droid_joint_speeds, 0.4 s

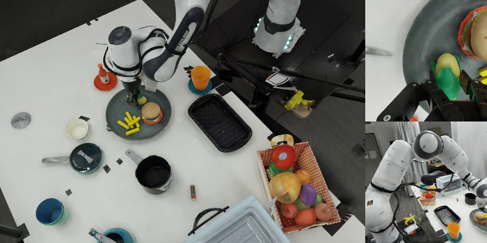R joints -2 40 -16 -106 14 143 24, 600 -196 44, -3 -2 -100, 76 64 -4, 45. Camera 957 402 1023, -36 -35 -86, -70 71 0

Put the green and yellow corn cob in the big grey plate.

[0.00, 0.01, 0.00, 0.00, 0.01, 0.02, 0.01, 0.95]
